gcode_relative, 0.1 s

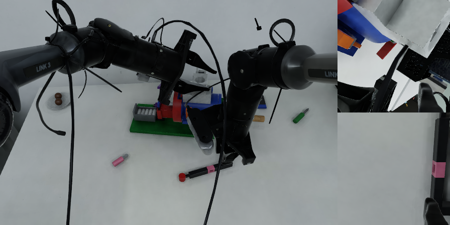R 336 -70 54, -5 12 -99, 96 27 -1, 23. L 433 -36 182, 21 -80 -57, 50 -41 76, 28. Camera -12 20 547, 69 4 -72, 0 -100 -5

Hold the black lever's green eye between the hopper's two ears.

T1 G91 G1 X-0.7 Y0.2 Z-4.0 A0.0 B0.0 C0.0 S23.2
T2 G91 G1 X0.0 Y0.0 Z0.0 A0.0 B0.0 C0.0 S29.4
